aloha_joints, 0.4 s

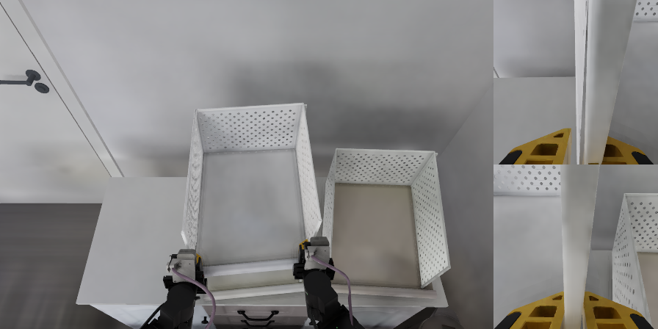R joints 33 71 42 14 32 8, 370 -140 290, 97 2 -23, 2 -100 1, 6. L joints -32 59 37 4 -31 -9, 334 172 289, 97 0 -26, 0 -100 -1, 6. Camera 18 -5 1155, 58 3 -82, 2 -100 -3
[-0.563, 1.032, 0.646, 0.072, -0.542, -0.161, 0.06, 0.580, 1.240, 0.731, 0.240, 0.552, 0.132, 0.07]

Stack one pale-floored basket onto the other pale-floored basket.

[-0.563, 1.025, 0.619, 0.072, -0.536, -0.180, 0.00, 0.588, 1.239, 0.733, 0.213, 0.569, 0.132, 0.00]
